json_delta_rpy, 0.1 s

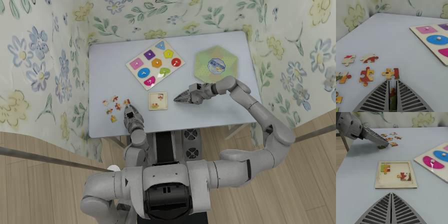R 433 -91 39, 6 78 -62, 100 -8 -1, 0. L 424 181 18, 75 23 -62, 29 -96 0, 12. Camera -11 -11 1272, 29 -2 -96, -10 -99 -1

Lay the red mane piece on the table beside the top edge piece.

{"left": {"position": {"x": -0.3, "y": 0.1, "z": 3.1}, "grip": 0.32}}
